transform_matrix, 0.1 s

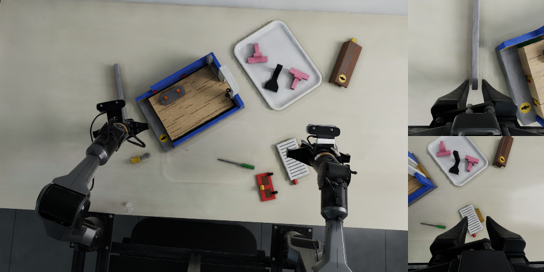R 281 -319 156, 40 0 -92, -2 -100 0, 41. L 320 235 29, 27 5 -96, 24 -97 2, 29. Camera 127 -26 1315, 14 1 -99, 7 -100 0
right matrix: 0.917 -0.016 0.399 0.281 -0.017 -1.000 -0.003 -0.319 0.399 -0.004 -0.917 0.156; gripper: 0.041
left matrix: 0.933 0.235 0.272 0.320 0.230 -0.972 0.051 0.235 0.276 0.015 -0.961 0.029; gripper: 0.029

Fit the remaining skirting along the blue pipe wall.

right matrix: 0.917 -0.016 0.399 0.280 -0.016 -1.000 -0.003 -0.319 0.399 -0.003 -0.917 0.156; gripper: 0.042
left matrix: 0.938 0.228 0.262 0.318 0.220 -0.974 0.057 0.236 0.268 0.004 -0.963 0.024; gripper: 0.031
